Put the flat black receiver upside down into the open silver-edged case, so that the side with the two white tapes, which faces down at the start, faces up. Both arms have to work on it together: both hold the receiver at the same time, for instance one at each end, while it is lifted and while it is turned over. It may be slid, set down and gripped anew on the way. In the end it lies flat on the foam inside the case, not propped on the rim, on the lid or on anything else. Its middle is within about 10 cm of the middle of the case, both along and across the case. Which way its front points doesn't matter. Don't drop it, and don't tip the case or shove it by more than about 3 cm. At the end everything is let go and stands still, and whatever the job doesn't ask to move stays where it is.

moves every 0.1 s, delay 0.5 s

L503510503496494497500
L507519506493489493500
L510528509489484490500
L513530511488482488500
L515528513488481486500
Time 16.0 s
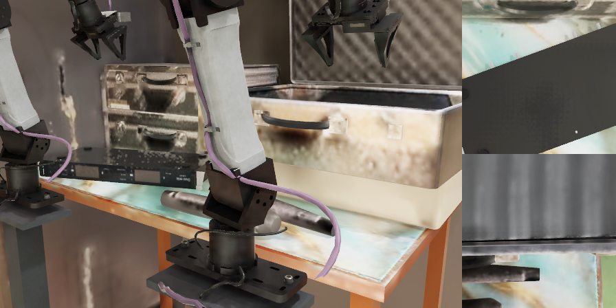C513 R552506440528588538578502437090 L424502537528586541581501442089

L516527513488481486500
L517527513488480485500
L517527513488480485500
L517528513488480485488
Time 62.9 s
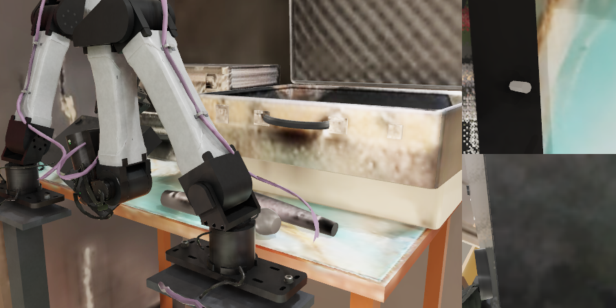C513 R427566474468524592565576503060 L419541549454589508577535553088

R499504498501496493490 L493499497498500503500
R500503499501497494490 L493499497498500503500
R502503500501499495490 L493499497498500503500
R502502500501499495490 L493499497498500503500
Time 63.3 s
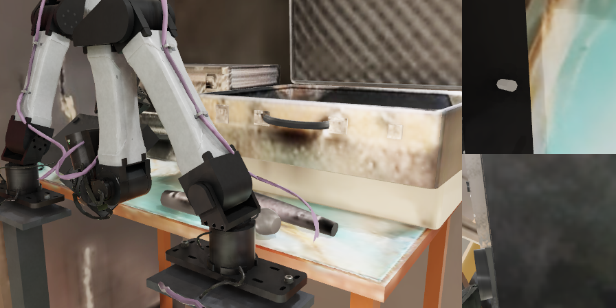C513 R426566473466524591568574506059 L419541549454589508577535553088

R503501501502500495490 L493499497498500503500
R504501501502500496490 L494499497
R504501501502501496490 L495499497
R504501501502501496490 L497500497
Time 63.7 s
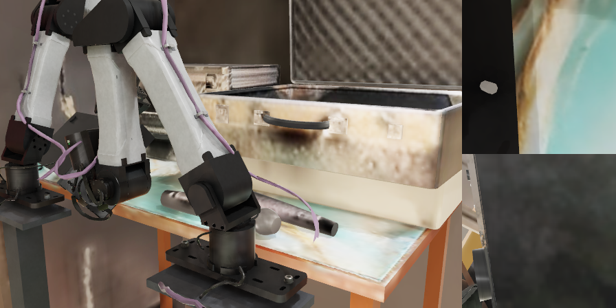C513 R425567473463526589569571508059 L418541549454589508577535553088

R504501501502501496490 L498500498
R505500502502502496490 L498500498
R505500502502502496490 L498500498
R505500502502502496490 L499501498
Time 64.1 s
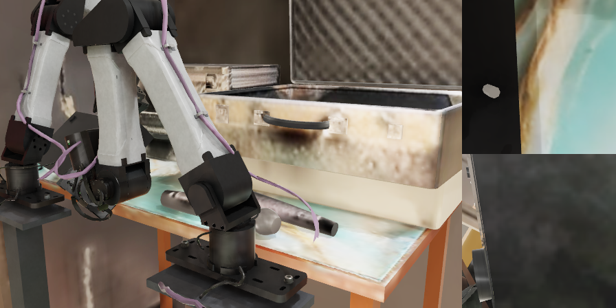C513 R424567473462526589570571509059 L417541549453588507576537553088

R505500502502502496490 L499501498
R505500502502502497490 L499501498
R505500502502502497490 L499500498
R505500502501502498490 L499500498
R506500503
R506500503
R506500503
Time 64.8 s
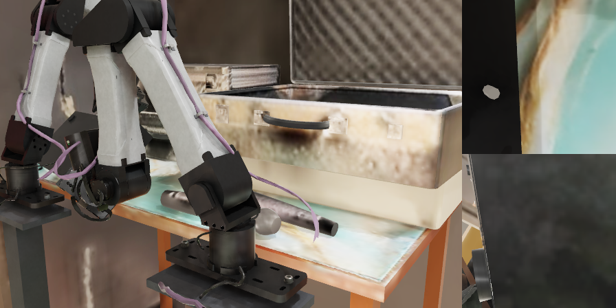C513 R424568472462526589571570510059 L417541548452588507576537553088

R506500503 L485501496498500503500
R506500503 L472501494496499505500
R506500503 L464501494495498507500
R507500503501503499490 L463499495495498508500
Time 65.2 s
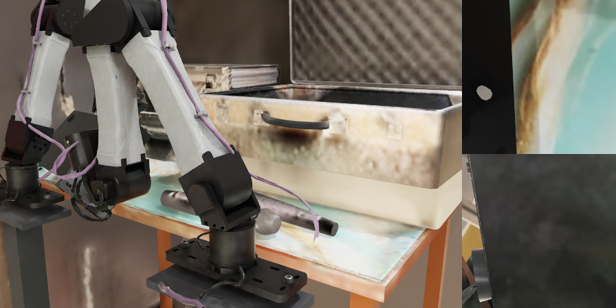C513 R424568472462526588571569511058 L417541548452588506576538553088

R509500504501505500490 L464506494493499510500
R500500500500500500490 L500500500500500500500
L500500500500500500500
R504499502 L507498502502499497500
R505499503500503501490 L506498502502499497500
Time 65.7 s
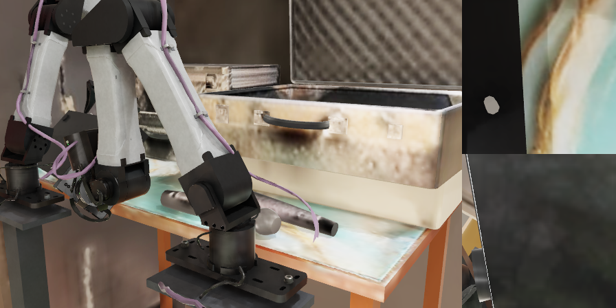C513 R422568472459527587572568513058 L411542547448585502574544552088

R505499503500503501490 L506498502502499497500
R505499503500503501490 L507498502502499497500
R505499503500503501490 L506498502502499497500
R505499503500503501490 L504492500502499497500
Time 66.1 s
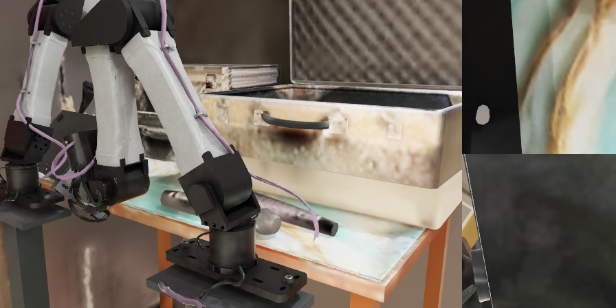C513 R421568471457527586572567515058 L408543547445583501572548550088

R505499503500503501490 L502486499502499497500
R505499503500503501490 L498480496502499497500
R505499503500503501490 L493476494502500497500
R505499503500503501490 L489479493502499497500
R505499503500503501490 L486483493503498497500
R505499503500503501490 L486494493502496497500
R505499502 L487503494500494498500
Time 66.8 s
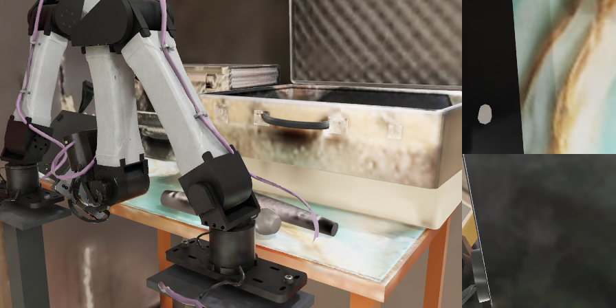C513 R421568471457527586572567515058 L408543546444583500572548550088

R504499502 L487511497499495499500
R504499502 L487515499499496500500
R504499502 L485521499497498503500
R504499502 L485524501497500506500
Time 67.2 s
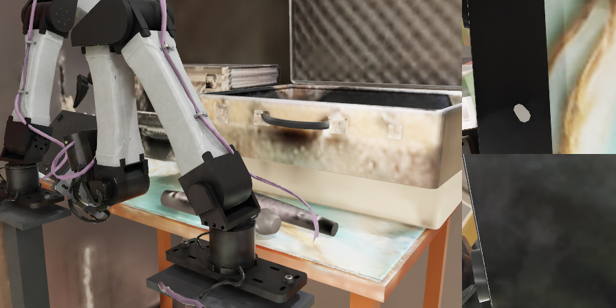C513 R421568471457527586572567515058 L404539544445583499571548551088

R504499502 L490518505498501505500
R504499502 L495512507
R504499502 L500504508503501500460
R503499501 L501501506504500499460
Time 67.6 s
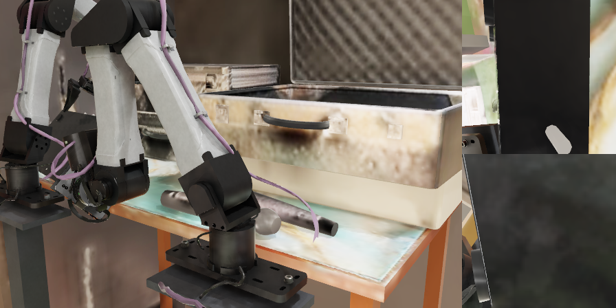C513 R421568471457527586572567515058 L398542542443582492567552552088

R503499501 L501501505503500499460
R503499501 L503502506504500498460
R503499501 L503502506504500498460
R502499500 L503502506504500498460
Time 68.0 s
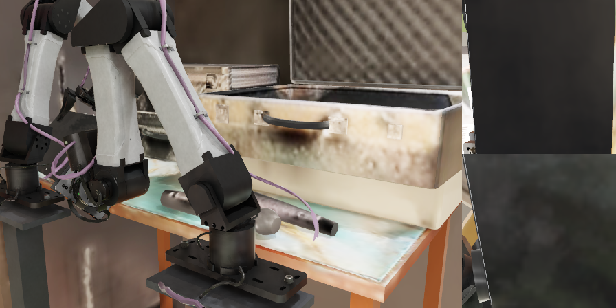C513 R421568471457527586572568515058 L395548541438578489565558549070

R502499501 L503502506504500498490
R503498501 L503502506504500498490
R504499502503501496490 L501501505504500498490
R504499503504500492490 L500499504505500497490
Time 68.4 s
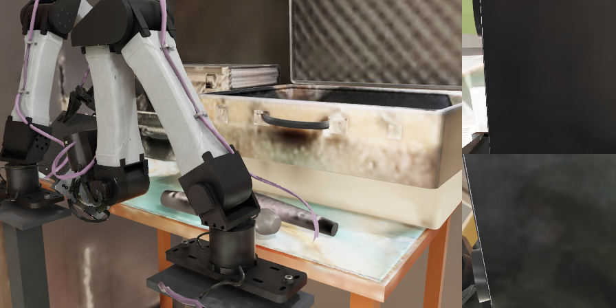C513 R421568471456527586572568515058 L394547541438577488564559548053

R504500504507498485490 L497496502506499497490
R504501504510495478490 L495493501506499496490
R504503505512493473490 L492492498507499494490
R504505505513491470490 L492492497507499493460
R504508503511489471490 L493494496511499488460
R503510501508487472490 L494495494513499484460
R502512499507486472490 L493497491515500481460
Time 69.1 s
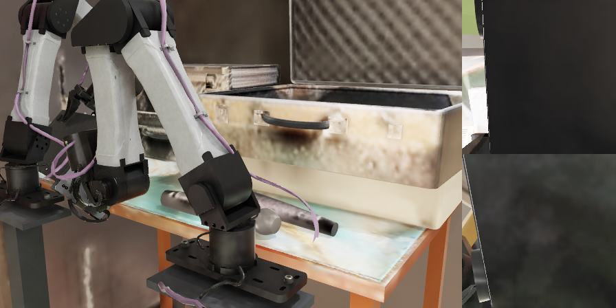C513 R421568471457527586573566516058 L393546541438577489564559550052

R502513498506486474490 L493499491516500479460
R502511498506486475490 L492500491516501478490
R502509498506486476490 L493502492515502478490
R502506497505489482533 L498503498511503482490
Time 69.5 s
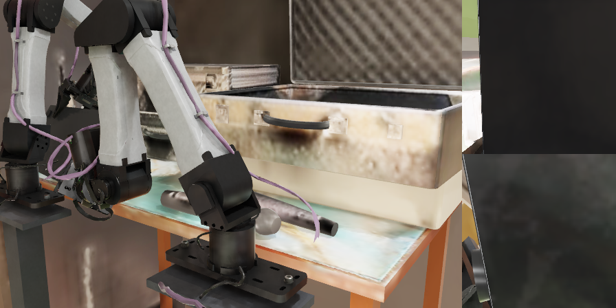C513 R422567473456526586582550527058 L387542538442582496567550556048

R502502496503492488534 L504504503507504487490
R500492497502496498521 L509503508504505491490
R498482499501499506500 L510504508503505493490
R500471500499499510500 L510503508502505493490
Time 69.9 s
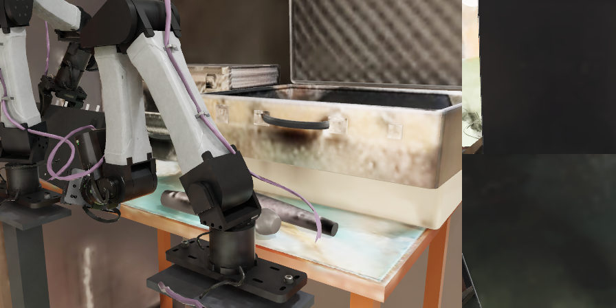C513 R423571473452531582587532539057 L382541533456589508571530564048

R501462501498497512500 L510503509502504494490
R503451503496493512500 L510503509502505494490
R503448504494490511500 L510503509502505494490
R502451502491487509500 L510503509502504494490
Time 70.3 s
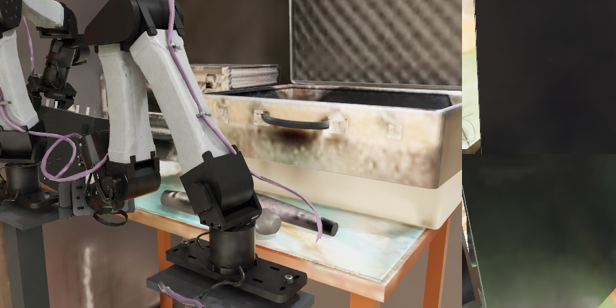C513 R425575471452540578587509548088 L379541531462592512572521566048

R499458499488486506500 L510503509502505494490
R495462498483488502500 L511503509502505494490
R493461498479490500500 L510503509502504494490
R494463498475494496500 L510503509502504494490
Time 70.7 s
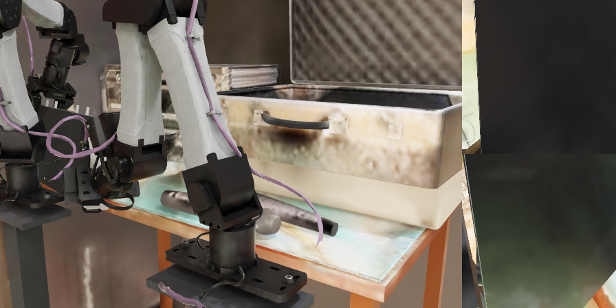C513 R427566472449540576585508552089 L379541531462592512572521566048

R498469497473497493500 L510503509502505494490
R500484494471499490500 L511503509502505494490
R503494492470500489500 L510503509502504494490
R499506496469501489500 L510503509502504494490
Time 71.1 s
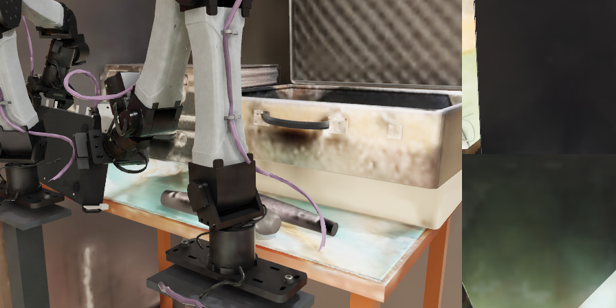C513 R429549474442547566578510562089 L379541531462592512572521566048

R495515501469501488500 L511503509502505494490
R490518505471502489500 L510503509502505494490
R488515506474502491500 L510503509502504494490
R491508503482504496500 L510504509502504494490
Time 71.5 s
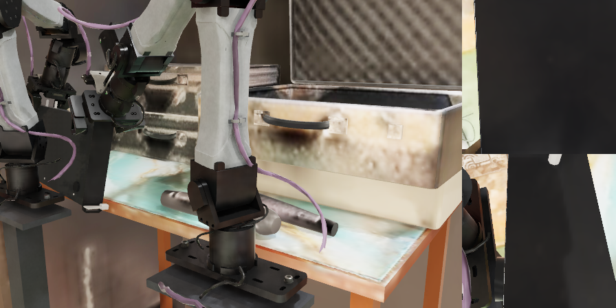C513 R428538476445563555576510565089 L379541531462592512572521566048

R495503499488506500500 L511503509502505494490
R497499497492507503460 L510503509502504494490
R494495501495508506460 L510504509502504494490
R491492506497508507460 L510503509502505494490
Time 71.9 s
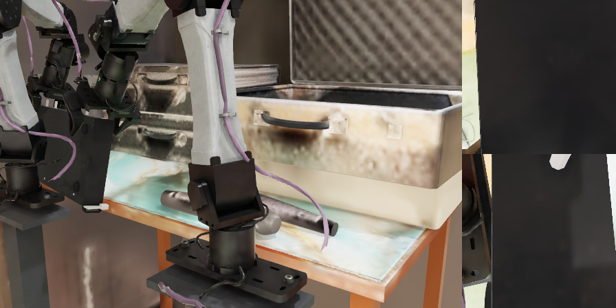C513 R426542478457583535575512565089 L379541531462592512572521566048

R490492508498508508460 L510503509502504494490
R491493508499508506460 L511504509502504494490
R493493510501508505460 L511504509502504494490
R493493510501508504460 L511503509502504494490
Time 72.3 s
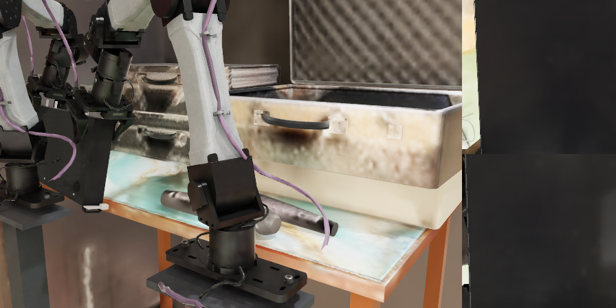C513 R427545477464590524574513566061 L379541531462592512572521566048

R493493510501508504460 L510504509502504494490
R493493510501508504490 L510503509502504494490
R493493510501508504490 L510503509502504494490
R493493510502508504490 L511503509503504494490
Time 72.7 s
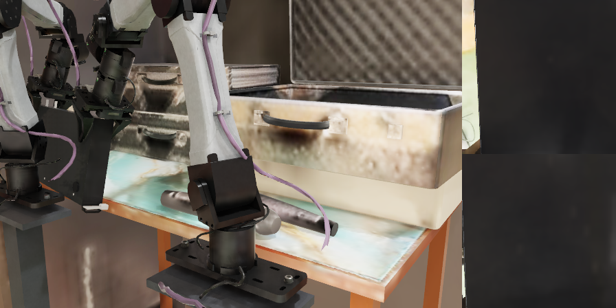C513 R427545476461590521575517564049 L379541531463592512573521566048

R494493511502508504490 L511503509503504494490
R496486513503507502490 L514496509504504493490
R499479515505507501490 L517489510506504491490
R503469517508507498490 L521479511509504489490
R507458519512507497490 L525468512512503487490
R510449519515507495490 L530458510513503484490
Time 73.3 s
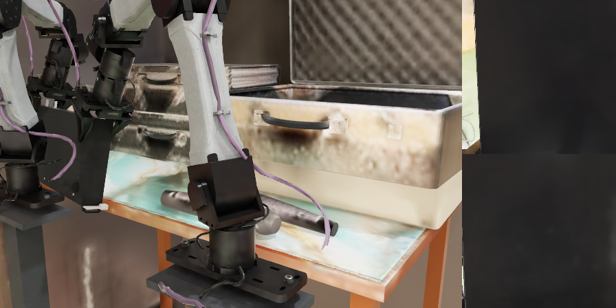C513 R426545476461590521575518564049 L379541531463592512573521566048

R510444517516506495490 L529448507514503484490
R511439511518505495490 L530440501515503483490
R513435505519504495490 L530436495515502481490
R514440500519503495490 L531441490514502481490
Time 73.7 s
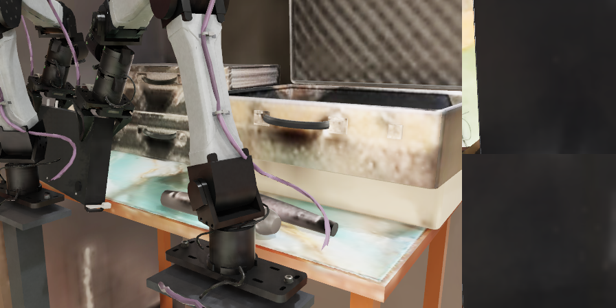C513 R428544476464591521576515563048 L381540531466593513573517566047

R514446498518503495490 L531448488513502481490
R511458500516503497490 L528460490511503484490
R507466502515502499490 L525468493510503486490
R504471505515502500490 L522472496510502488490
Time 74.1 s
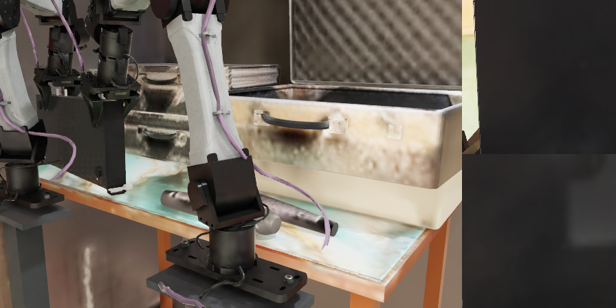C513 R434536479477593528578500563048 L388533534480596521576502566047

R503473506515502501490 L521472497511502489490
R503474506515502501490 L520472497511502489490
R501475508514501502490 L517473498511502490490
R498476509513501503490 L515475500510502491490
